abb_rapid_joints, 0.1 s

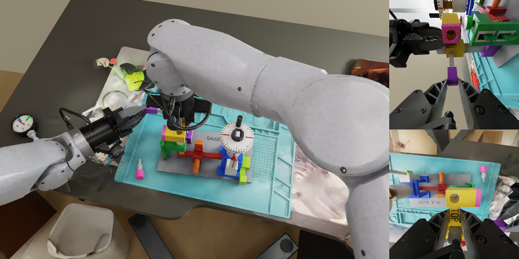R joints 11 -104 -32 -52 18 -31 66, 442 129 145, 3 0 -100, -3 100 0, 16. L joints 21 -19 30 -88 26 -12 49, 469 233 141, 72 -69 -6, -1 7 -100, 20. Camera 83 40 790, 47 7 -88, 16 -99 0
T_ROB_R: MoveAbsJ [11.2,-104.4,-32.4,-52.5,17.9,-31.0,66.3], vmax, fine, tool0;
T_ROB_R: g_MoveTo 16.0;
T_ROB_L: MoveAbsJ [21.2,-18.8,30.0,-87.7,25.6,-11.7,49.4], vmax, fine, tool0;
T_ROB_L: g_MoveTo 19.9;

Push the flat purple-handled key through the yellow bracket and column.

T_ROB_R: g_MoveTo 0.0;
T_ROB_L: MoveAbsJ [21.2,-19.0,30.0,-88.4,25.3,-11.1,49.1], vmax, fine, tool0;
T_ROB_L: g_MoveTo 0.0;
